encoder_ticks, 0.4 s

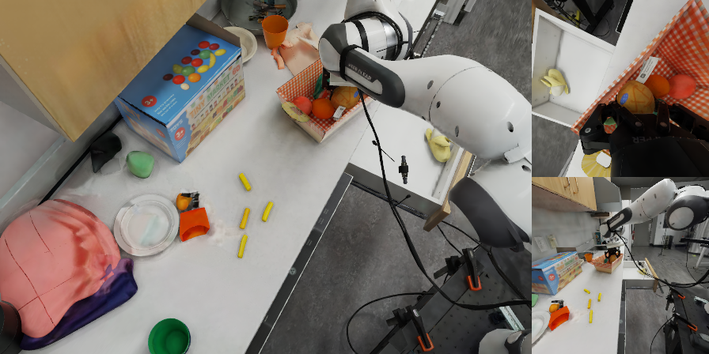R joints 10 49 -33 -72 26 111 21, 717 -157 58, -4 2 -100, 71 70 -2, 69. Camera 348 439 906, 34 -29 -89, -65 -76 0
2159,2600,1667,1229,2347,3306,2284,69

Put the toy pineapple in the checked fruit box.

2150,2594,1679,1211,2364,3334,2261,30
